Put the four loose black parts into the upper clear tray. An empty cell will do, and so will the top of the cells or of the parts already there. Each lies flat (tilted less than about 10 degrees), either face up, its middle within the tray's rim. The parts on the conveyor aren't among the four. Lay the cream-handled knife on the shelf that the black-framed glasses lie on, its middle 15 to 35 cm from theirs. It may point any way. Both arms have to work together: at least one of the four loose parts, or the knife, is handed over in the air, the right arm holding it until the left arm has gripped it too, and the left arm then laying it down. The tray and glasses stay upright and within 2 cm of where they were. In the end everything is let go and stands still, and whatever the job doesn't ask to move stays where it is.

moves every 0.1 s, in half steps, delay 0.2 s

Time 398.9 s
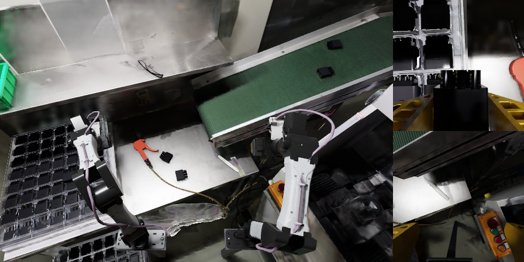C555 R573670352501587550600498501094 L387715380485589543595501531049

L466496516506500501490
L478498517508502503490
L480500519508502503490
L484504514508502503490
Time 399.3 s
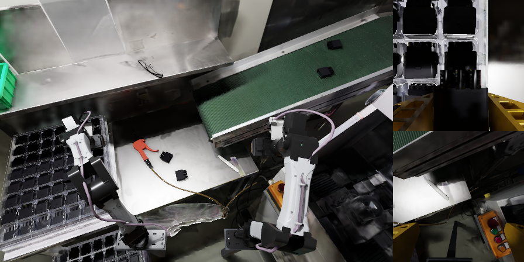C555 R573670352501587550600498501094 L380719381485589542594500534049

L489506509
L495510507
L501514504
L501516504
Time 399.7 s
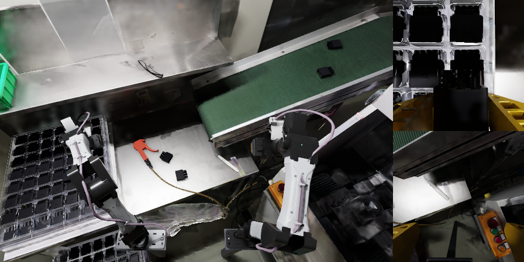C555 R573670352501587550600498501094 L378720382483588545594501534049

L502518502
L501514504
L500508502
L501502504
